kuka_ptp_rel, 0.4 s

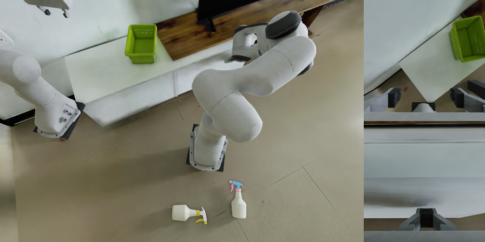R joints -46 75 40 -96 38 179 -68, 664 -479 346, 52 40 -75, 61 -79 0, 0. L joints 0 -39 -1 -159 -1 120 44, 330 378 751, 1 0 -100, 1 -100 0, 78. Camera -269 -311 1217, 40 9 -91, 20 -98 0

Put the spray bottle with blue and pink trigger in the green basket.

R: PTP_REL {A1 -6.00, A2 -9.57, A3 -4.62, A4 -10.64, A5 0.87, A6 -1.36, A7 2.08}
R: GRIP(40.0)
